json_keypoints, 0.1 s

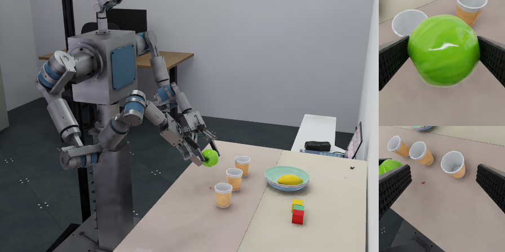R 542 -306 237, 41 55 -73, 44 -82 -37, 76. L 521 -82 130, 60 -41 -69, -55 -83 1, 72. Camera 1023 -1745 906, -32 88 -34, 94 34 0
{"right": {"points": [492.9, -371.8, 324.5, 520.7, -266.4, 255.0, 562.9, -345.2, 219.1]}, "left": {"points": [449.3, -32.7, 213.2, 495.6, -120.0, 131.0, 546.4, -43.4, 129.7]}}

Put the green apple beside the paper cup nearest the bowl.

{"right": {"points": [492.8, -371.8, 324.3, 520.4, -265.7, 255.3, 563.2, -345.5, 218.8]}, "left": {"points": [440.0, -32.3, 164.8, 485.0, -116.1, 81.2, 533.2, -51.0, 81.1]}}
